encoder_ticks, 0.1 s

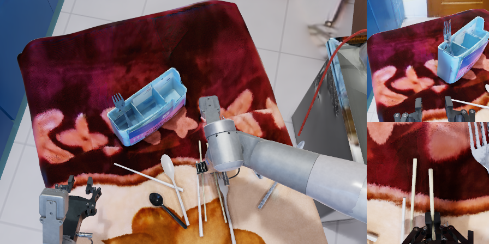R joints 52 16 -84 -65 128 34 -63, 436 -58 24, 9 0 -100, 2 -100 1, 3. L joints -2 68 52 -114 -57 -8 27, 418 232 174, 87 -24 -43, -26 -96 0, 31. Camera 177 63 1097, 34 -6 -94, -18 -98 0
2644,2229,1096,1314,3505,2434,1336,3,2026,2823,2639,753,1403,1958,2354,31

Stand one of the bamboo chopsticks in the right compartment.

2661,2253,1113,1263,3538,2433,1291,0,2026,2823,2639,753,1403,1958,2354,32
